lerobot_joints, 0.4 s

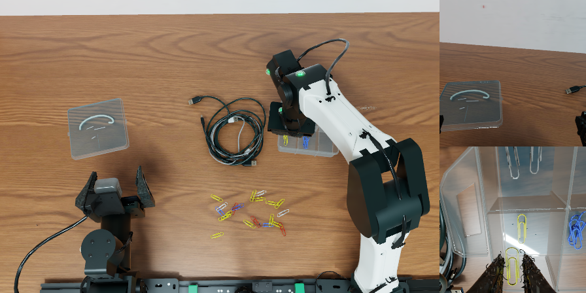R joints 23 119 93 -61 0 29, 377 -101 62, 3 1 -100, -14 -99 -1, 9. L joints 1 1 1 -8 -5 -3, 240 270 166, 99 11 -13, 12 -99 2, 86. Camera 41 30 897, 34 3 -94, 1 -100 -3
{"right_j1.pos": 22.9, "right_j2.pos": 119.4, "right_j3.pos": 93.0, "right_j4.pos": -61.4, "right_j5.pos": -0.5, "right_j6.pos": 29.4, "right_grip.pos": 10, "left_j1.pos": 0.5, "left_j2.pos": 1.0, "left_j3.pos": 0.9, "left_j4.pos": -7.7, "left_j5.pos": -4.5, "left_j6.pos": -2.7, "left_grip.pos": 99}

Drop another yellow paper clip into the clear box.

{"right_j1.pos": 22.2, "right_j2.pos": 121.8, "right_j3.pos": 91.3, "right_j4.pos": -60.6, "right_j5.pos": -1.2, "right_j6.pos": 28.3, "right_grip.pos": 25, "left_j1.pos": 0.5, "left_j2.pos": 1.0, "left_j3.pos": 0.9, "left_j4.pos": -7.7, "left_j5.pos": -4.5, "left_j6.pos": -2.7, "left_grip.pos": 99}
